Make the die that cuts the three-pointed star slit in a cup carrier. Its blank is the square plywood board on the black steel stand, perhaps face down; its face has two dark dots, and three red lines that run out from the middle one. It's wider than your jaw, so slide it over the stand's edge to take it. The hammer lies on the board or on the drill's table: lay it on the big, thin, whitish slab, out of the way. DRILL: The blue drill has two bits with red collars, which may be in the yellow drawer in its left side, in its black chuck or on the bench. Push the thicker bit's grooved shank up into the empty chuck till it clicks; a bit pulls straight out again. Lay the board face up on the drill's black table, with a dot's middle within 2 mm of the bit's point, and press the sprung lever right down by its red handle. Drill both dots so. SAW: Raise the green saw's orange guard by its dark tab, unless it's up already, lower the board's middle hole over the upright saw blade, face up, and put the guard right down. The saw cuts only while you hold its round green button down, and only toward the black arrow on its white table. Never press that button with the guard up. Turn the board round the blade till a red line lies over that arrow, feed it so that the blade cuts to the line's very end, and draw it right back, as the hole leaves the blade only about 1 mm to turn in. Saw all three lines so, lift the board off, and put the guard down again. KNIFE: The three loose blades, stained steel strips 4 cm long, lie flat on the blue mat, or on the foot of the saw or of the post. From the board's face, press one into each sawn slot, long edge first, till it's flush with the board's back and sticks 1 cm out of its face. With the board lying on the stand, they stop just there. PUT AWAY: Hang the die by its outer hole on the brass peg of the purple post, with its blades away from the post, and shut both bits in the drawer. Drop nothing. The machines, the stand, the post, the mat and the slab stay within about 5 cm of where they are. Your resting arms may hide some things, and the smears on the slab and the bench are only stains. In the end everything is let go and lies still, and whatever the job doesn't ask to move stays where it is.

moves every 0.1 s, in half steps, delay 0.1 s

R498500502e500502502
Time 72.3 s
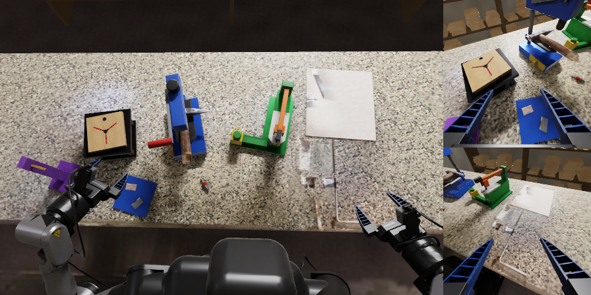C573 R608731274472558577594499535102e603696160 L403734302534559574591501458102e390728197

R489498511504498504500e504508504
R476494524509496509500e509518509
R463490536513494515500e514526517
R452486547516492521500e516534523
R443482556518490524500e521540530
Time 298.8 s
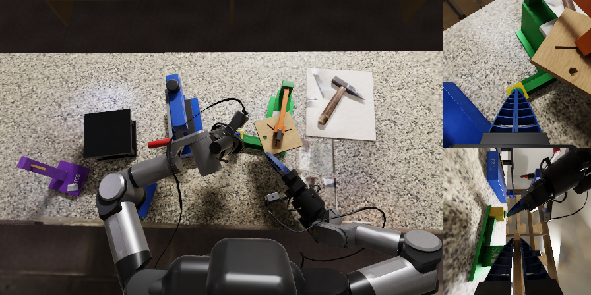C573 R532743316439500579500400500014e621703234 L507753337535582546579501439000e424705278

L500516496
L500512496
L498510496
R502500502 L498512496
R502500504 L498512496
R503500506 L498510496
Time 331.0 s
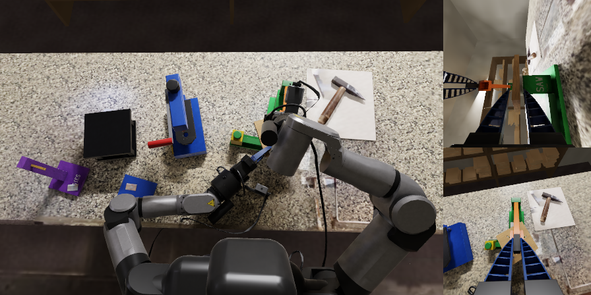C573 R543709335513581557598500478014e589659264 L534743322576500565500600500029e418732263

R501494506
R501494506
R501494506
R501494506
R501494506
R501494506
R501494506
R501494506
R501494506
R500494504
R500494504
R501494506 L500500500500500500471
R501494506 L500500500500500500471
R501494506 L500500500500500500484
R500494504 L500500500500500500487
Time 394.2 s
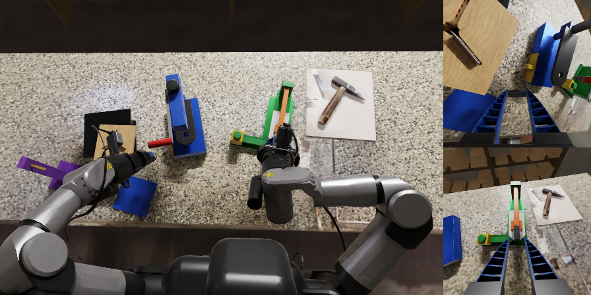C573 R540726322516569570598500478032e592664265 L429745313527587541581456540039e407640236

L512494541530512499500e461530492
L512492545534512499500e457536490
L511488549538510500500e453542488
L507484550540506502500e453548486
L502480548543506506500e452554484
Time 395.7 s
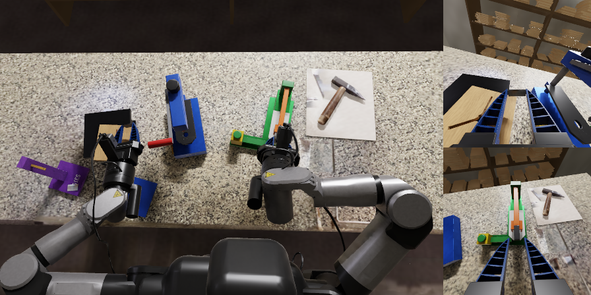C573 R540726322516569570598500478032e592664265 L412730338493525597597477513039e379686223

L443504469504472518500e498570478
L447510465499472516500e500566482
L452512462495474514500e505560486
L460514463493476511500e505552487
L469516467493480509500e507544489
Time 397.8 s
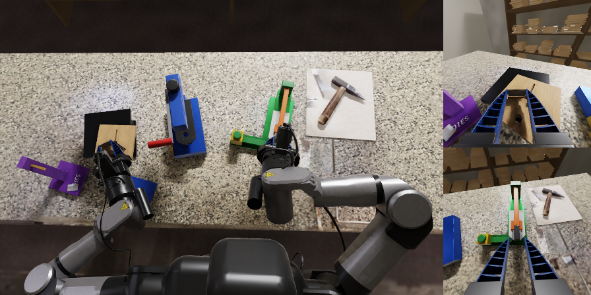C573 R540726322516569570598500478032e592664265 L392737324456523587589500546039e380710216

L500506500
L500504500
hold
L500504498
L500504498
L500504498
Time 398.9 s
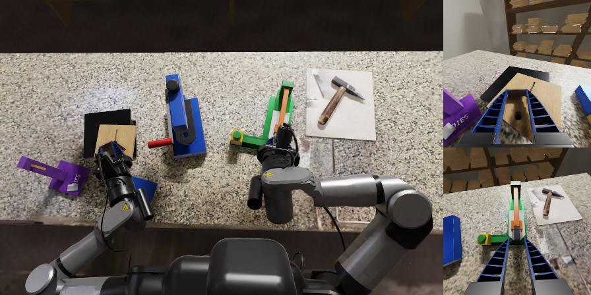C573 R540726322516569570598500478032e592664265 L392738323456523587589500546039e380711216

L502504498
L500506500
L500506500
hold
hold
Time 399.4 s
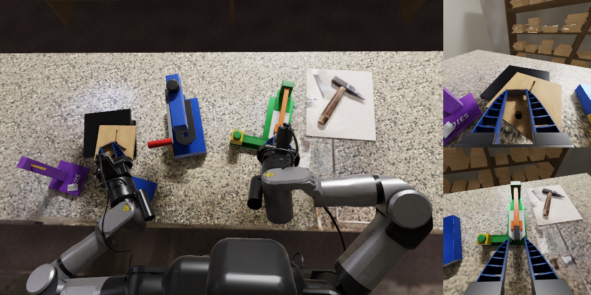C573 R540726322516569570598500478032e592664265 L393739323456523586589500546039e380712215

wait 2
L500504500
L500506500
L500506500
L500508500
L500508500
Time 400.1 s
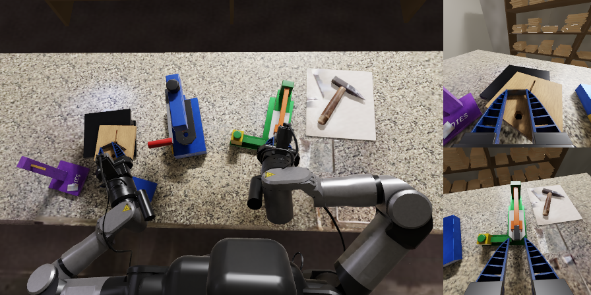C573 R540726322516569570598500478032e592664265 L393739323456523587589500546039e381712215

L500506500
hold
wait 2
L498500502498512500500
L494500505498522500500
L484500501498526502500
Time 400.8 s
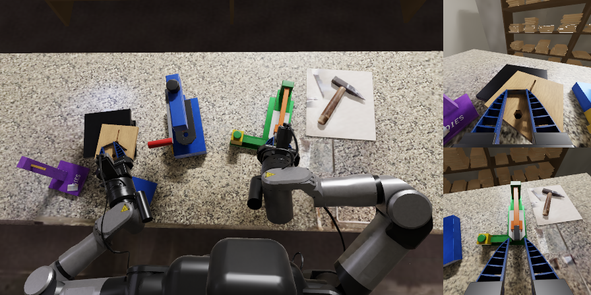C573 R540726322516569570598500478032e592664265 L393740324464524590593499538039e380708212

L484500501498526502500
L484502501498524504500
L484502503500524504500
L486500501500514502500
L486500499500512502500
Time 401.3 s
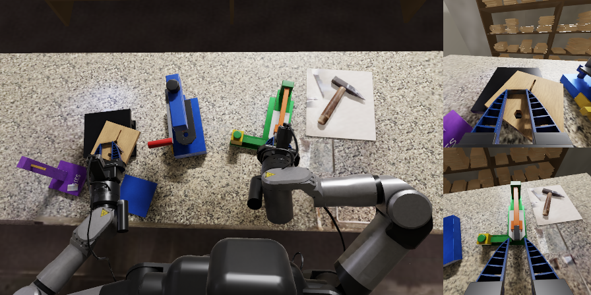C573 R540726322516569570598500478032e592664265 L391740325483524596598500518039e379698203

L492500503500520500500
L490500501500516500500
L488500503500516502500
L492500505500522502500
L490500503500514500500
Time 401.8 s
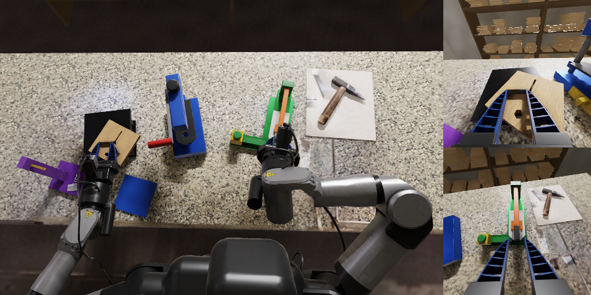C573 R540726322516569570598500478032e592664265 L391740326500524597600500500039e380700198

L490500503500514500500
L492500505500520500500
L490500505500514500500
L490500505500516500500
L495500507500522502500
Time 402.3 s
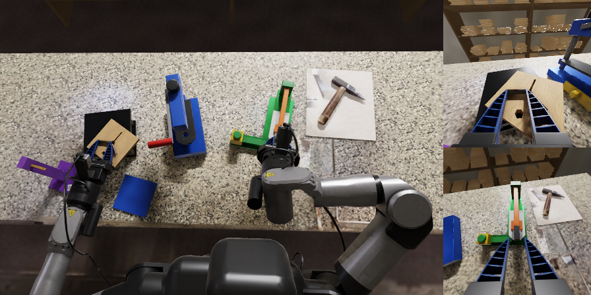C573 R540726322516569570598500478032e592664265 L389740327515524596599500485039e381705196

L492500505500514500500
L494500503
hold
hold
hold
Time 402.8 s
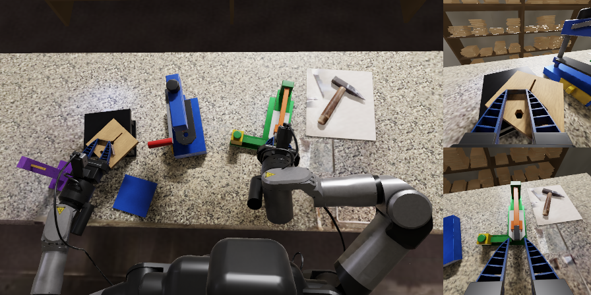C573 R540726322516569570598500478032e592664265 L389740328523524594597500477039e382708198

L500500500500500502514
L500500500500500502508
hold
hold
L500490500
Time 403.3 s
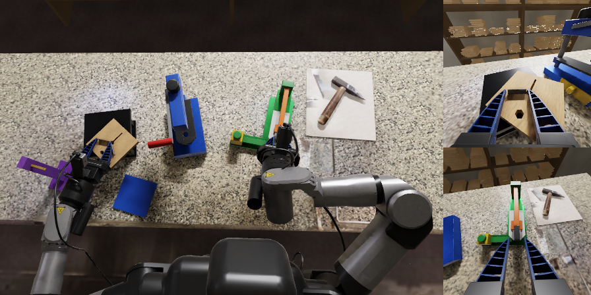C573 R540726322516569570598500478032e592664265 L389740328522524594597500477047e381708198

L500478500
L502470500
L502470500
L500482500
L500494500
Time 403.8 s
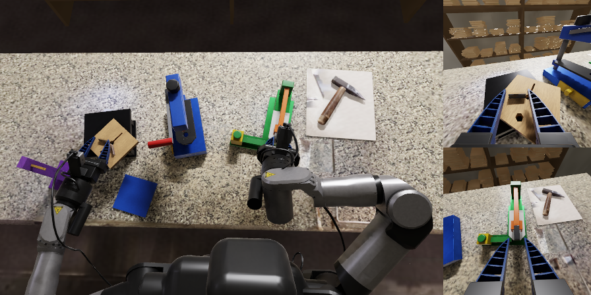C573 R540726322516569570598500478032e592664265 L389735328522524594597501477047e381704197

hold
hold
L502500504500500498471
L503500508500500498471
L503498512500500500483
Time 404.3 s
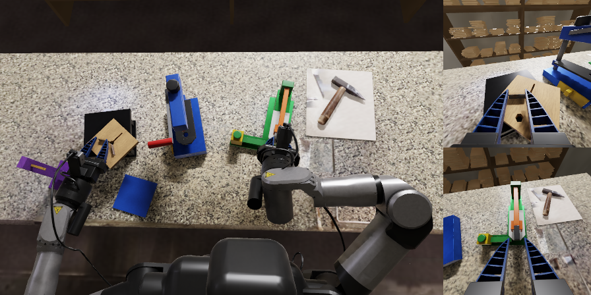C573 R540726322516569570598500478032e592664265 L389736328523525594597500477021e381704198

L503498512
L503498512
L501500512
L501502508
L500504504
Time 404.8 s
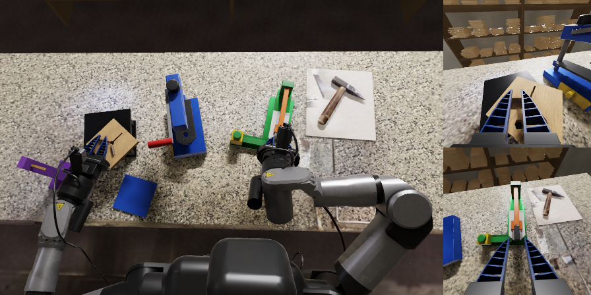C573 R540726322516569570598500478032e592664265 L390736330523525594597500477019e380704200

L500504502
L498506500
L498506500
L498506502
L500506502
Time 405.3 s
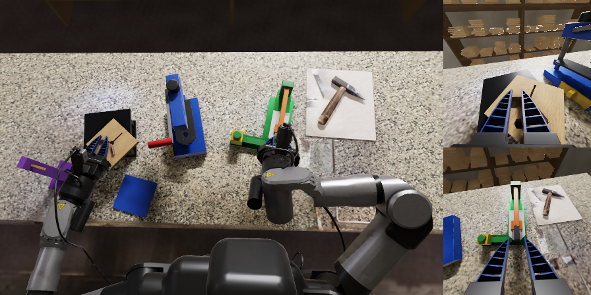C573 R540726322516569570598500478032e592664265 L390738331522525594597500477019e380705200

L500508500
L500508500
L500512500
L500516498
L500518496
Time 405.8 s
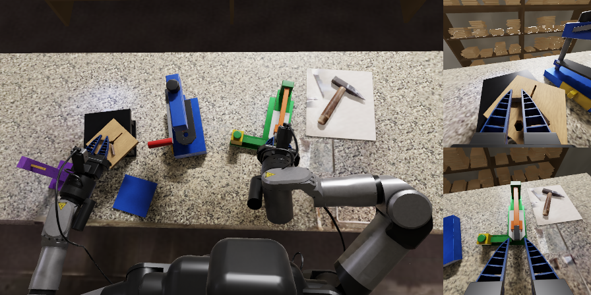C573 R540726322516569570598500478032e592664265 L390738331522523595597501477019e380707201

L500516496
L500516496
L500516496
L499516494
L499516494
L499516494
L499516494
L499516494
L499516494
L499516494
L499516494
L499516494
L499516494
L499504494498500500522
L499492494498500500522
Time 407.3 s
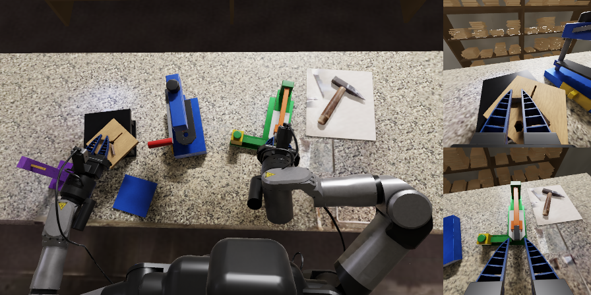C573 R540726322516569570598500478032e592664265 L390738331522523595597501477023e381707201

L500492496498500500514
L500490498
L500490498
L500490498
L500490496
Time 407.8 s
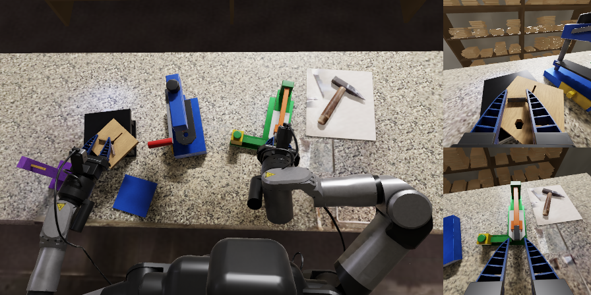C573 R540726322516569570598500478032e592664265 L390737330522524595597501477040e380705200

L497486490
L497482486
L497482484
L499484484
L499490490
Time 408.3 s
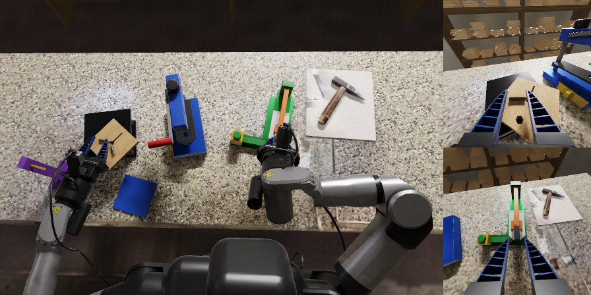C573 R540726322516569570598500478032e592664265 L389733328522524595597501477040e380702197

L500496496
hold
hold
L500496500500502502500e500496500
L502494498501508512500e500496500
L503494494503514528500e500494500
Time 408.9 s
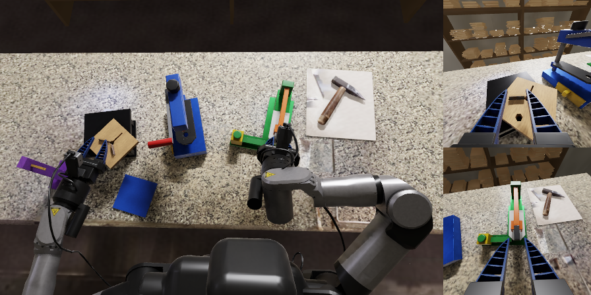C573 R540726322516569570598500478032e592664265 L389732326523524594597503475040e381701196

L503492490506520540500e500494498
L501492486507524550500e500492498
L498492480507528556500e500492496
L496496476508532560500e500492496
L492498475506532562500e500492496
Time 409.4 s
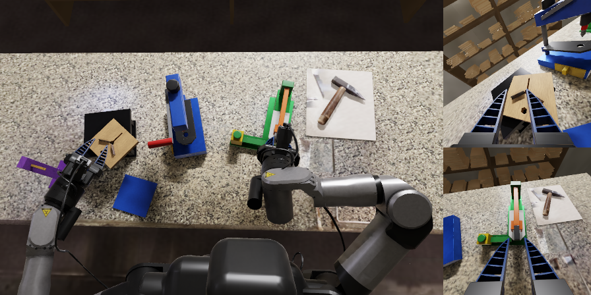C573 R540726322516569570598500478032e592664265 L390731323532531589579543457040e381700196

L487502471506532562500e500490496
L485502469506532560500e500490496
L481506470505530554500e500490496
L481504472504528548500e500492498
L481506474502522540500e500494498
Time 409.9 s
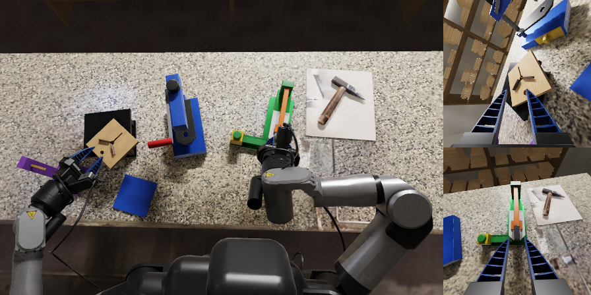C573 R540726322516569570598500478032e592664265 L387733314537547580526577442040e381698195

L486504479501516530500e500494498
L491502489499510516500e500496500
L494500497501504506500e500498500
hold
hold
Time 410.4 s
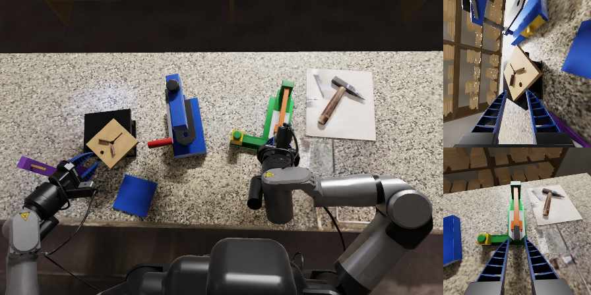C573 R540726322516569570598500478032e592664265 L385733311537552577510580441040e381697194

hold
hold
L498500500500500504500e500498500
L496508496499506510500e500496502
L491518491498512522500e498494504
L483528486497518532500e499494506
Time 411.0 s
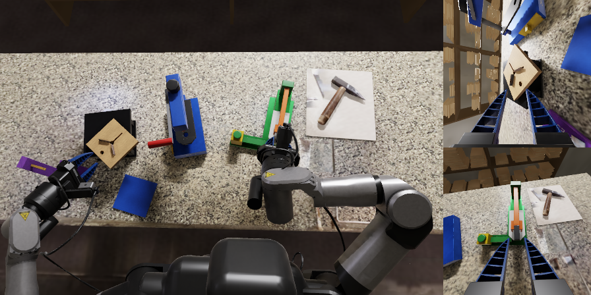C573 R540726322516569570598500478032e592664265 L384734311536554576504581441040e381696195

L478534482498524538500e499492506
L472538480496528545500e497490508
L468542475495530551500e497488510
L463542469493536553500e497488510
L457542466489540555500e497488512
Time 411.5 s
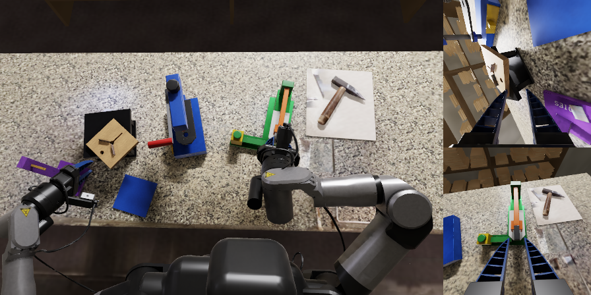C573 R540726322516569570598500478032e592664265 L377745304527571565451568446040e380693197

L451538466489540555500e497486514
L451534464487542551500e497486512
L446532461485542550500e497488512
L446528463484540546500e497488512
L448522463484538542500e499488510
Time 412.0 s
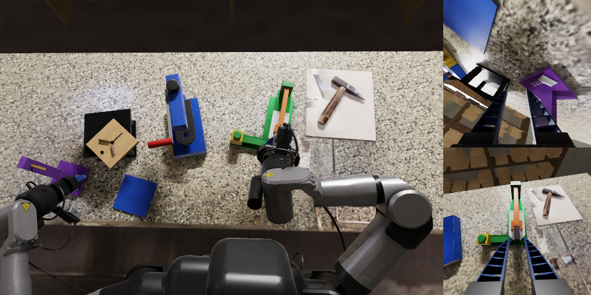C573 R540726322516569570598500478032e592664265 L364753296513586549412533465040e379691200

L452518462483536536500e499490510
L457512468485532530500e499492510
L466508475486524523500e499492508
L474506480490518517500e499494506
L485504487493510511500e500496502
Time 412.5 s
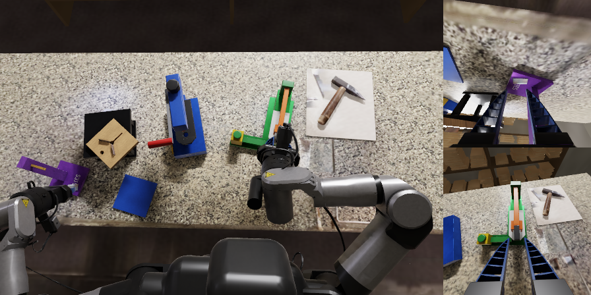C573 R540726322516569570598500478032e592664265 L354756289500593536401503490040e379688203

L493504493e500498500
hold
hold
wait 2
L500508502500500500508
L500514504500500500508
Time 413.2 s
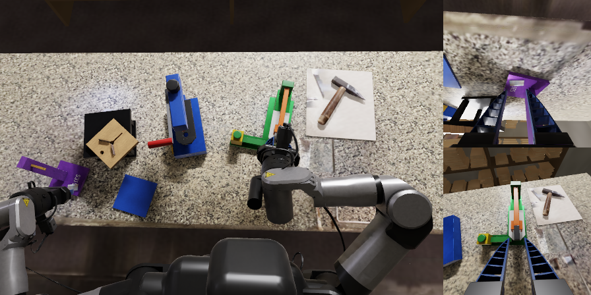C573 R540726322516569570598500478032e592664265 L352757287497594534400500493042e379688203

L501516506500500500505
L499514508
L499512506
L501510506
L501508506
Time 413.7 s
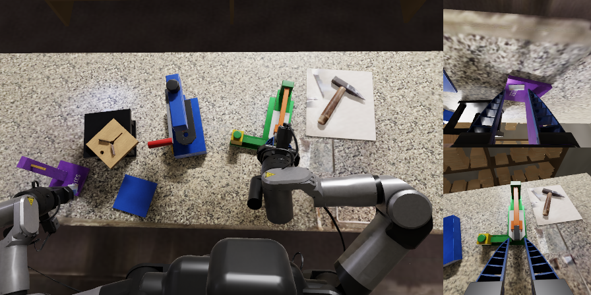C573 R540726322516569570598500478032e592664265 L352761288497594533400500493048e379688204

L501504506
L499504506
L499506506
L500504504
L500504504
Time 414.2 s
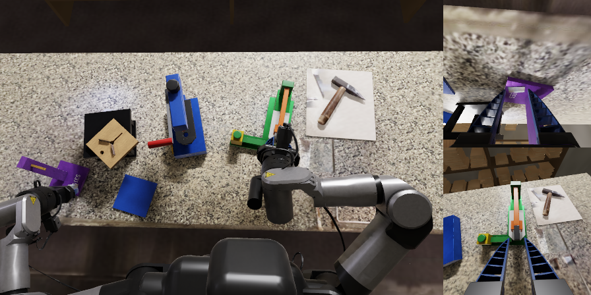C573 R540726322516569570598500478032e592664265 L352763289497594533400500493048e378688205

L501506506
L500504504
L500504504
L499506506
L499508506
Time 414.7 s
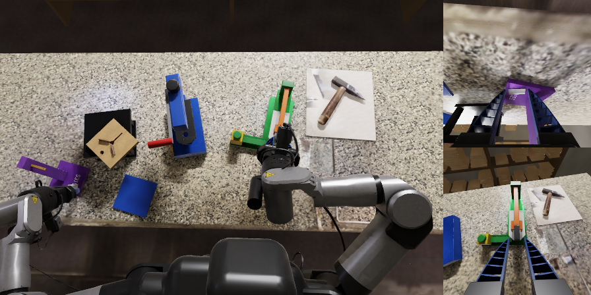C573 R540726322516569570598500478032e592664265 L352764289497594533400500493048e378688206

L500506504
L500506504
L501506506
L500504504
hold
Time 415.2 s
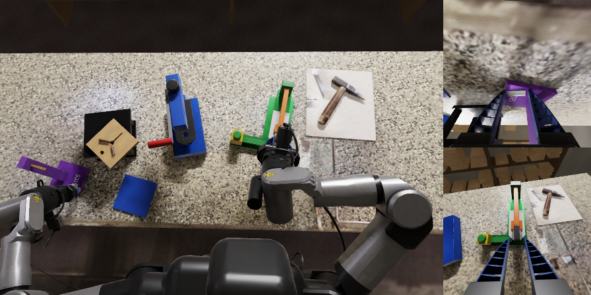C573 R540726322516569570598500478032e592664265 L352766290497594534400500493048e378688207

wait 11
L500502498500500500495
L500502498500500500495
L500502498500500500493
L500502498500500500493
L500502498500500500493
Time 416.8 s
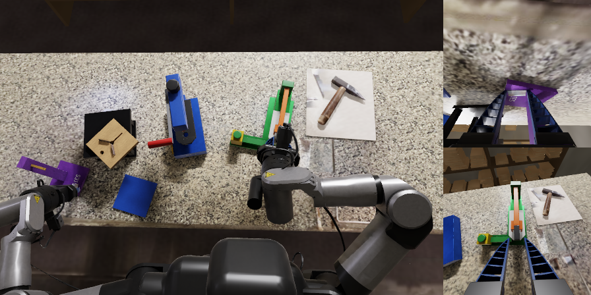C573 R540726322516569570598500478032e592664265 L352766290497594534400500493041e378688207

L498502498500500500493
L498502498500500500495
L500502498500500498495
L500498498500500498506
L500492496
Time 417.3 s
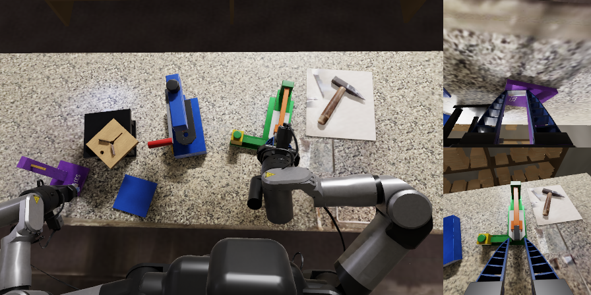C573 R540726322516569570598500478032e592664265 L352766290498594534400500494039e378688206

L500488496
L500484498
L500486500
L500488500
L500488500
